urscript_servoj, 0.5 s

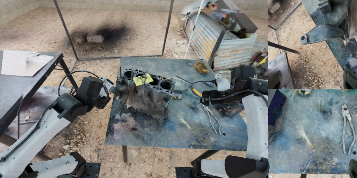R joints -12 76 98 -84 -6 -12, 273 -352 306, 48 1 -88, 2 -100 0, 98. L joints -34 61 74 -52 -27 15, 284 211 314, 82 -1 -58, -34 -81 -47, 75. Camera -128 39 793, 69 0 -73, 4 -100 3
servoj([-0.2153, 1.3338, 1.7106, -1.4620, -0.1084, -0.2088]) # right
rq_move(0) # right
servoj([-0.5930, 1.0703, 1.2853, -0.9147, -0.4644, 0.2545]) # left
rq_move(60) # left

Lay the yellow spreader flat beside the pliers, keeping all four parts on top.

servoj([-0.8244, 1.1142, 0.9240, -0.0844, -0.6823, 0.9841]) # left
rq_move(106) # left
